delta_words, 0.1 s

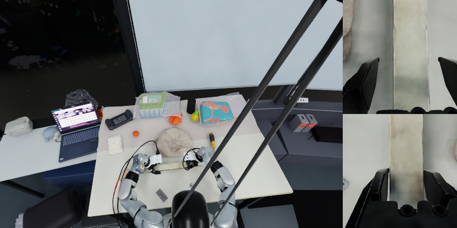R 80 975 395, -54 84 -7, -12 1 99, 37. L -88 973 378, 58 81 6, 11 -1 -99, 65. Camera 1034, -1 77 63, 100 2 0

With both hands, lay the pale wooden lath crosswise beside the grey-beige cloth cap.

R close 15 L down 3 near 2 tipaway 0 close 40
